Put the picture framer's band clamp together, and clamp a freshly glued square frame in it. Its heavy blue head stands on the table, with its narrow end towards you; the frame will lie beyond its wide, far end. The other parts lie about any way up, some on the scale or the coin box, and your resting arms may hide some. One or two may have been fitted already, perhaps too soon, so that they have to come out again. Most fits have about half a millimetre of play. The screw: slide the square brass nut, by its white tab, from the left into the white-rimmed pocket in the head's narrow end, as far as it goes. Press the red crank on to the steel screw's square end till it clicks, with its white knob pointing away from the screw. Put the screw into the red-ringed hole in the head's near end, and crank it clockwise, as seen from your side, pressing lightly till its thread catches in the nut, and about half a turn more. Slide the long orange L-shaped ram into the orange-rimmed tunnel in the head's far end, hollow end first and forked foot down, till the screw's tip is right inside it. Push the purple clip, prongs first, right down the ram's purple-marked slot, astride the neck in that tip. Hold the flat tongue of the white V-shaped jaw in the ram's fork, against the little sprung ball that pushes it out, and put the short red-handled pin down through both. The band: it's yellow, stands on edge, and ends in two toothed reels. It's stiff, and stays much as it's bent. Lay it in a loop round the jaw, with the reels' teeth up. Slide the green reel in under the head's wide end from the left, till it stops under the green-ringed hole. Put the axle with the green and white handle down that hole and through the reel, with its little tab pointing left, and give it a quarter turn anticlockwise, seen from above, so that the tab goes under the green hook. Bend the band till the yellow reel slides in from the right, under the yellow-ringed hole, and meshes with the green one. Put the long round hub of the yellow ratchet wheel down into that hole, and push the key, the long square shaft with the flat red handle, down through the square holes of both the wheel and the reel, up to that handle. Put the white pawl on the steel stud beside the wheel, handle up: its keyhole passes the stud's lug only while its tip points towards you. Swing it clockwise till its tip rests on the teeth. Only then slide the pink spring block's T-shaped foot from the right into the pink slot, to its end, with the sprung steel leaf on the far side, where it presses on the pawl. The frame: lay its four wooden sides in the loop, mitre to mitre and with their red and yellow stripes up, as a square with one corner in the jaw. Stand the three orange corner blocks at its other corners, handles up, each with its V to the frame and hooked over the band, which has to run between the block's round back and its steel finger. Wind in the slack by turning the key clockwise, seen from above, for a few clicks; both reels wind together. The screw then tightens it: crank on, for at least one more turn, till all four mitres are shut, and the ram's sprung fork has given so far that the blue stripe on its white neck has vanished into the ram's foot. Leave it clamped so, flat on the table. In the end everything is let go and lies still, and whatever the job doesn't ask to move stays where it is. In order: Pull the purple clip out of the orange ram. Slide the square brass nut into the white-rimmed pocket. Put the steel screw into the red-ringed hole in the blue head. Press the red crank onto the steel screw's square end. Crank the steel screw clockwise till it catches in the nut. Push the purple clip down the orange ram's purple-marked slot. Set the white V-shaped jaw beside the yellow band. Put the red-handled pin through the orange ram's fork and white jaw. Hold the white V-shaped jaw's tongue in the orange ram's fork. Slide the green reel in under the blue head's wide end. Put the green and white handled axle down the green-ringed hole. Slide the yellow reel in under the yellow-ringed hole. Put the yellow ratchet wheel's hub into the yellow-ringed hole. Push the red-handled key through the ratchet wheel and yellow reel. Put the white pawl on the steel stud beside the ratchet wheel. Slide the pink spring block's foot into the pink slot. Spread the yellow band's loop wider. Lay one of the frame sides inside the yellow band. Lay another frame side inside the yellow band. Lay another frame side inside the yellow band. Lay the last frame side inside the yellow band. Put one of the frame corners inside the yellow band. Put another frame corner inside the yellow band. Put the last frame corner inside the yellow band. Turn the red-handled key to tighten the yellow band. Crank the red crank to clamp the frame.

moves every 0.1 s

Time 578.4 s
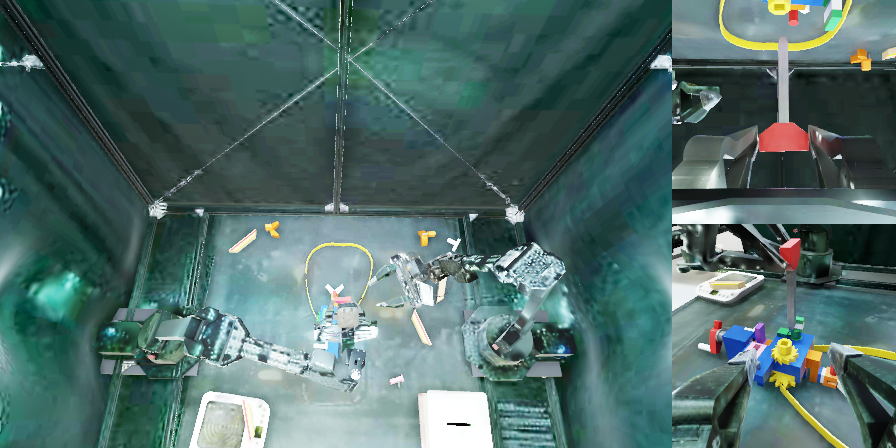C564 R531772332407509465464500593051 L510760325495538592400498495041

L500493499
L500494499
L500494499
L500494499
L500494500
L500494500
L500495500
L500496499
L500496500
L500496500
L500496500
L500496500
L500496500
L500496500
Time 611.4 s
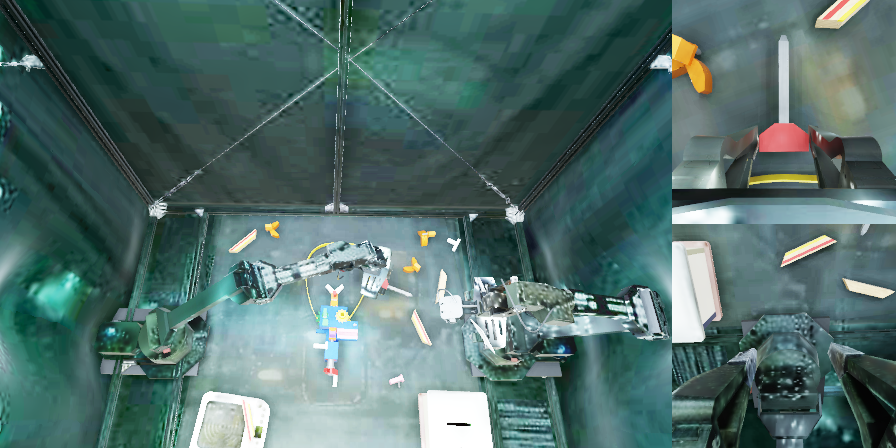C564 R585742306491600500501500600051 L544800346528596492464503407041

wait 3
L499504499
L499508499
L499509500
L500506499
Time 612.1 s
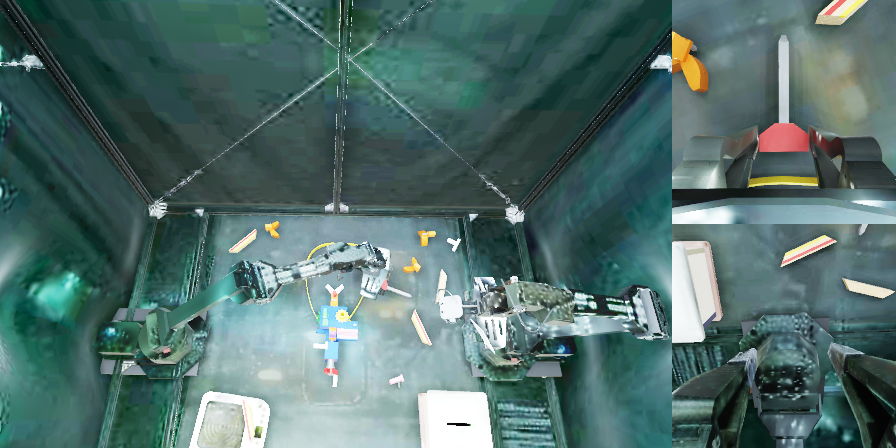C564 R585742306491600500501500600051 L544802346528596491464502407041

L500506499
L500508499
L499510499
L499510499
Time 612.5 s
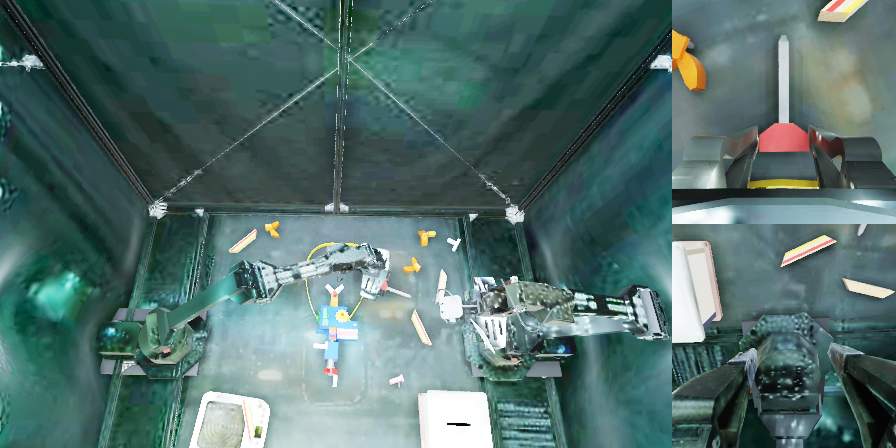C564 R585742306491600500501500600051 L544804346529595491465502406041

L499507499
L500504499
L500502499
hold
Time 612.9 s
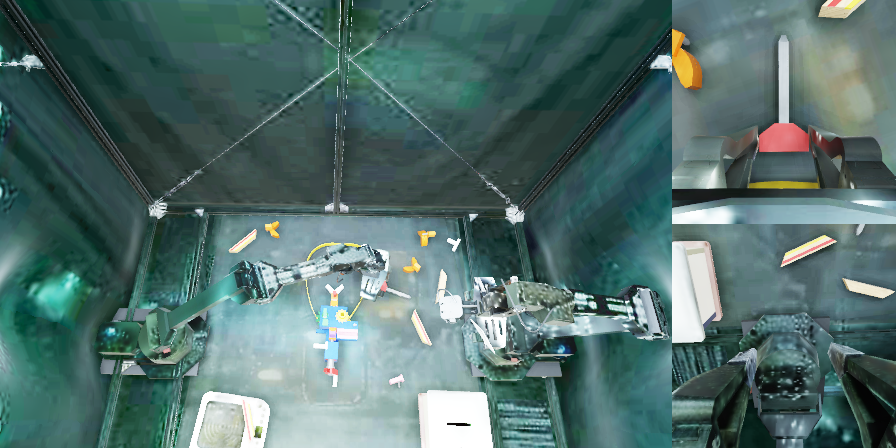C564 R585742306491600500501500600051 L544806346528596491465502406041

hold
L500500499499500499514
L500500499499500499511
L500500500500500500510
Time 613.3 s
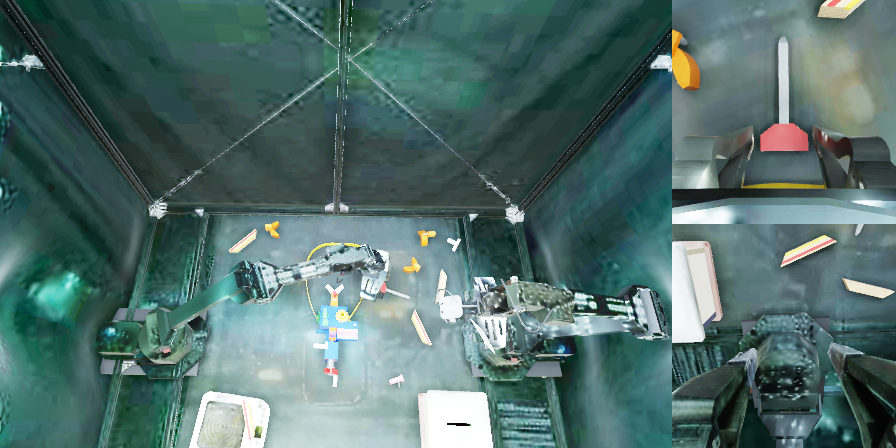C564 R585742306491600500501500600051 L544806346529595490465501406049

hold
L500498500
L501497500
L501497500
L501497500
L501497500
L501497500
L501497500
L501497500
L501497500
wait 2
L501498500
L501498500
L499487500
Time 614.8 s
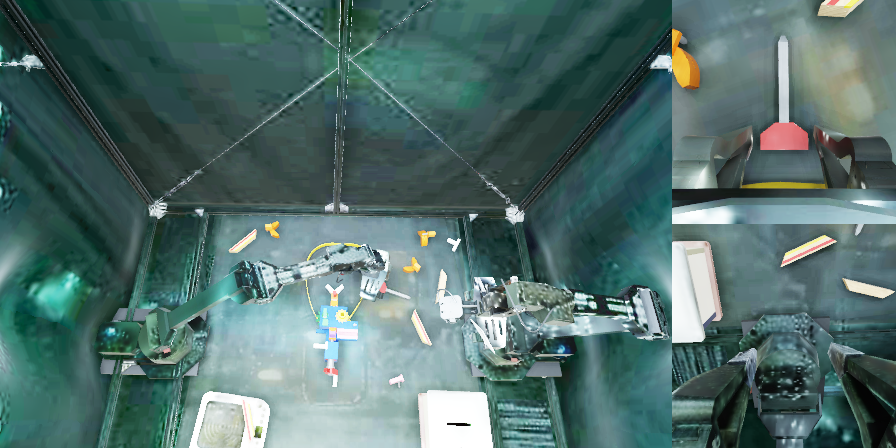C564 R585742306491600500501500600051 L543806346528596490465501406051

L498475500
L496465499501502499500
L496457498501504498500
L493455493503509498500
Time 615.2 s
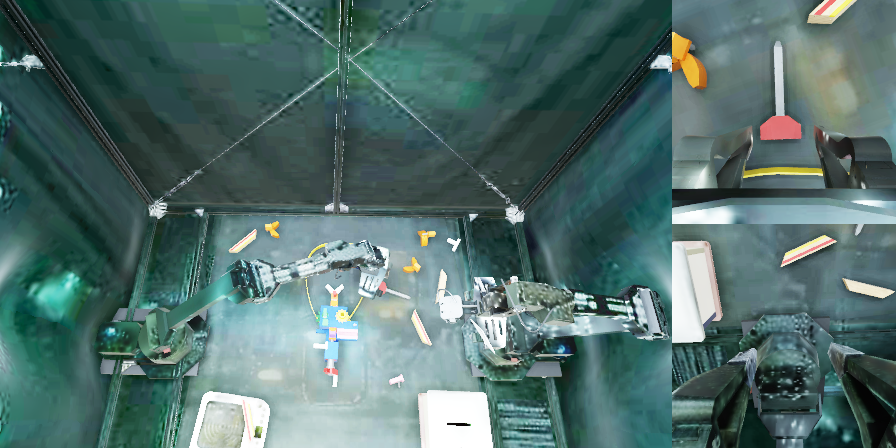C564 R585742306491600500501500600051 L542798345527596490461501408051

L489456489504513498500
L486456485505516498500
L484461482505517499500
L482464478506518500500
